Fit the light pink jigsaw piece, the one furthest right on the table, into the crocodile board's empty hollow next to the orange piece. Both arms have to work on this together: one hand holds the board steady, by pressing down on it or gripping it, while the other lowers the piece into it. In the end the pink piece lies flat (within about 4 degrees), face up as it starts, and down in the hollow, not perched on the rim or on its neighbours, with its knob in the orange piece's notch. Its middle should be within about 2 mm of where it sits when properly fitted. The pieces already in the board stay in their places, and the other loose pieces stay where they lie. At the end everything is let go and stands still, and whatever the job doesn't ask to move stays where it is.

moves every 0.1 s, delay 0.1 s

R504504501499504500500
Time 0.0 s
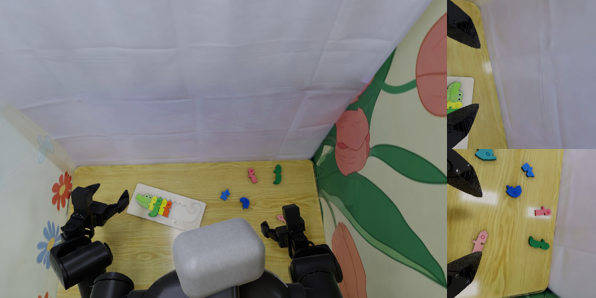C569 R554803298490584553598500519092e569748189 L409770321517561578598500478093e424756203

R509508502499507500500
R514512504499511500496
R518514504498514500500
R517515505498515501494
R518515506498515500500e493507511
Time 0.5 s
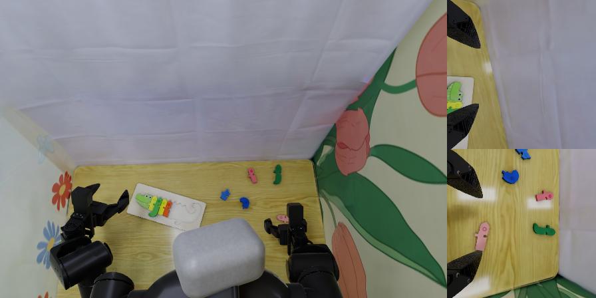C569 R559808299499585552600500502089e562750191 L409770321517561578598500478093e424756203

R517514504498513500495
R518511504498511500500
R510512502499507500500
R505513502500503500500
R501510498e510498497
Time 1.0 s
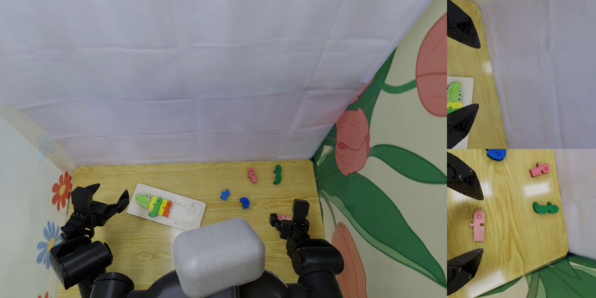C569 R566815302508586550599500484084e560752194 L409770321517561578598500478093e424756203

R499504498e509499498
R501502499
hold
hold
hold
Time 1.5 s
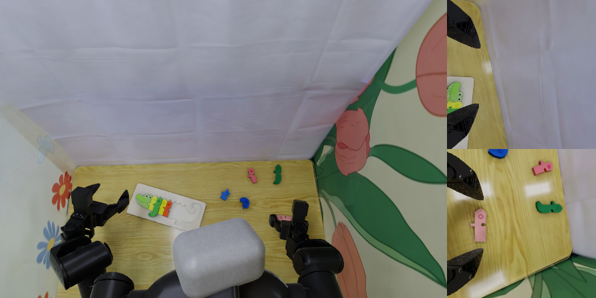C569 R565816302508587549599500484084e562752194 L409770321517561578598500478093e424756203

hold
R501506500
R501513500500501500500
R499514498
R497512497e516497498
R498508499e520496498
R500507497
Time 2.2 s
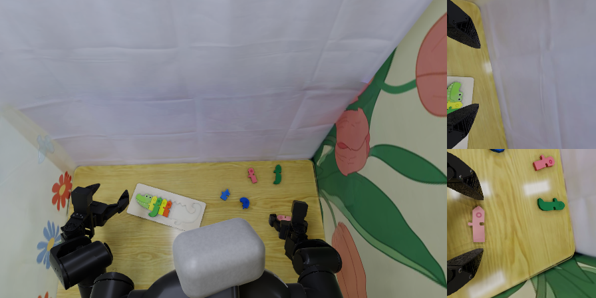C569 R566821302509586550598500483084e566751193 L409770321517561578598500478093e424756203

R498504498
R498502499 Le493497497
R498501499500500500474e514497500 Le493497497
R498501499500500500474e514497500 L497500499
R499502497499499500479
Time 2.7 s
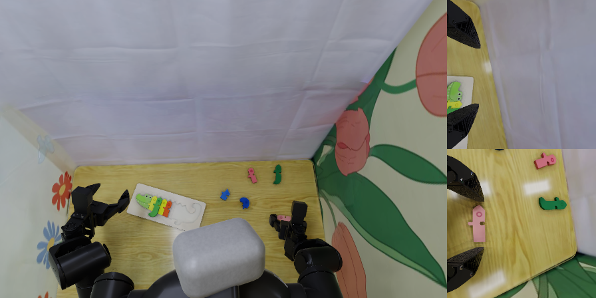C569 R566822302509586550598500482073e570750193 L410770321518561578598500478093e422756202

R499502498499500500491
R499502498499500500492
R499502498499500501492
R499502497
R496491500 L507503501501500500500
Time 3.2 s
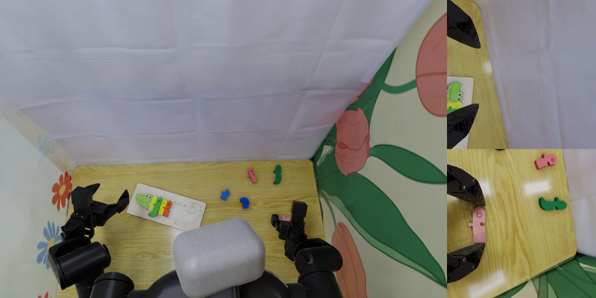C569 R566822302509586550598500483066e571750194 L409770321517561578598500478093e423756202

R492479502 L514506503503500499500
R476481519501501500490 L525511505504501498500
R462491530502502500490e483518530 L529515506504500498500
R447497534e483517535 L533516505503500498500e515496483
R448500532500500501490 L533516505503501498500e507494483
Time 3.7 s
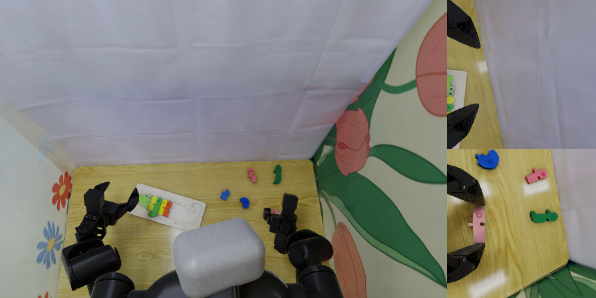C569 R556817308511587549598499480066e564755201 L418774324517555582598501479093e432756198

R447499533 L532516505
R447499533500501502490e488511538 L533517505501501498500
R449499533 L534515506502501498495
R450500532 L533516505501501499495e495497495
R449499532 L533515506500501499494e487498499
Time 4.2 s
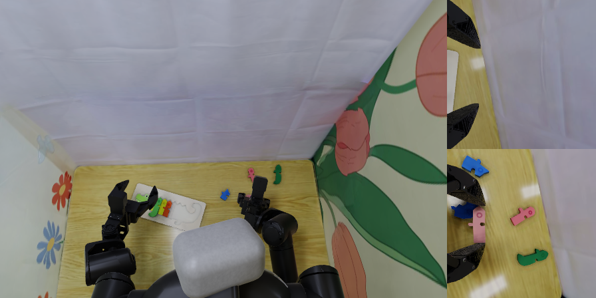C569 R532817323511587548597500478066e555761220 L432781328518551584598500479091e436755194

R449499531501500500490 L532515505
R449499531 L534514506498501500500
R448499531e498496552 L534514507
R456498528e498494548 L531510507499501499500e490504512
R464499524 L526510505498501499500e485503512
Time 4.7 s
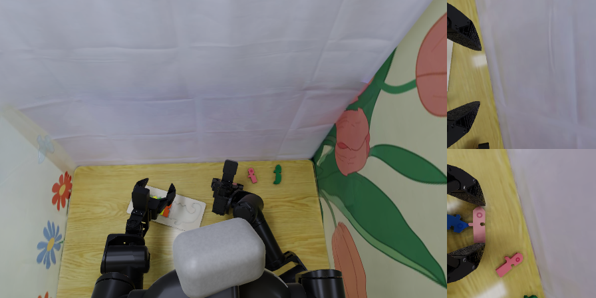C569 R507817337511587548597501476066e552761241 L447788331518553583598500479086e435755195

R474499517 L517507504
R479498512 L515505503
R489499507 L508503502e493501505
R495499502 L504500501e492500504
R498500499
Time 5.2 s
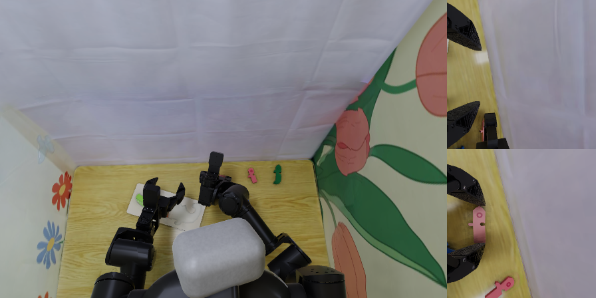C569 R497817344512586549597500477066e549758253 L453791332518555582598499479086e431756198

R498500499 L502499501
R498499500 L502499501
R498499500 L502499501
L502499500
L502499500
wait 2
R498505500
R498511499
R499512499
R500511499e513498509
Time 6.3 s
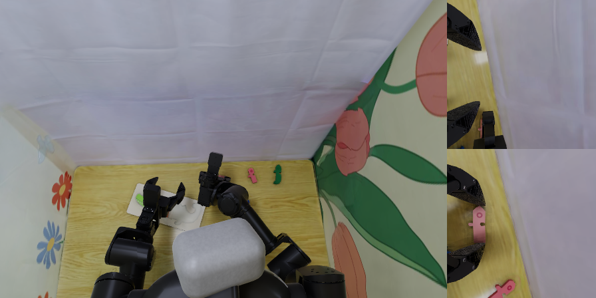C569 R497819344511586549597500477066e550758253 L454791333519554582598499478086e430756199

R500508499e516497512
R504506501
R501503501500499500514
R501502500500500500514
R502501500500500500512
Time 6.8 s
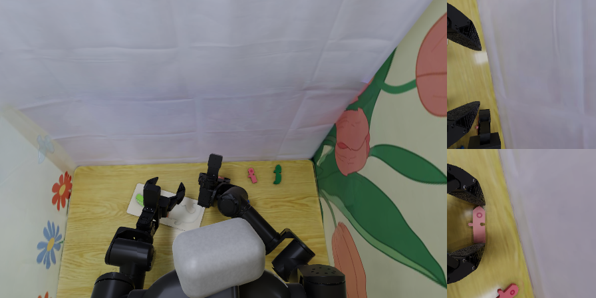C569 R496822344511587549598501478071e553757256 L454791333519554582598499478086e430756199

R501501500500500500505
hold
hold
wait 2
R501494500
R501488500
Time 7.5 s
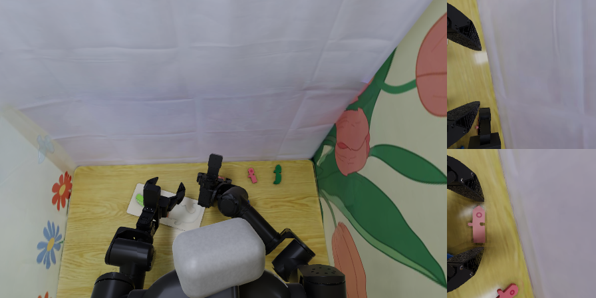C569 R496822344511587549598500478079e553757257 L454791333519554582598499478086e430756199

R501481502e509497509
R501478502e511496512
R501485503
R499494502
hold
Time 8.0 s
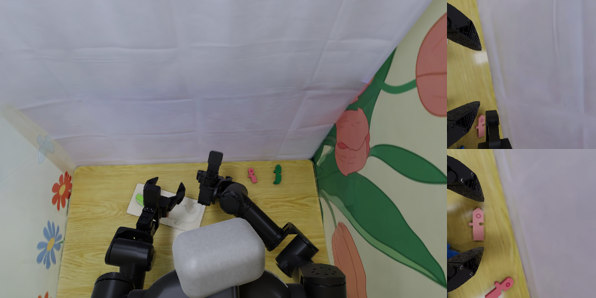C569 R496815344511587549598501478079e556756259 L454791333519554582598499478086e430756199

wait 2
R499499501e500500499
R497497504502499501500e500501497
R495494508505497503500e501503493
R493492511507495505500e502504489
R493490513509494505500e502505487
R495487514510493505500e503505484
